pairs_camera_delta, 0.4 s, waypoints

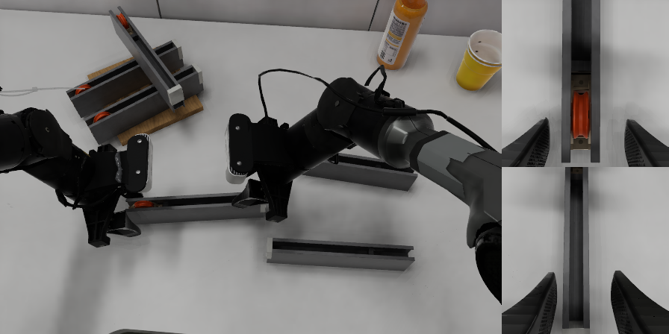R -14 28 674, -58 41 70, -6 -88 47, 37. L -174 66 704, 34 45 83, 7 86 -50, 52. Camera 687, 0 -47 -88

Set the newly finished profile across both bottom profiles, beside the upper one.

R: position x=+20 y=-23 z=-33 rotation rx=-2.2 ry=+5.2 rz=+5.8 grip=+1 | L: position x=+50 y=-9 z=+5 rotation rx=+1.2 ry=+6.5 rz=-3.4 grip=-1
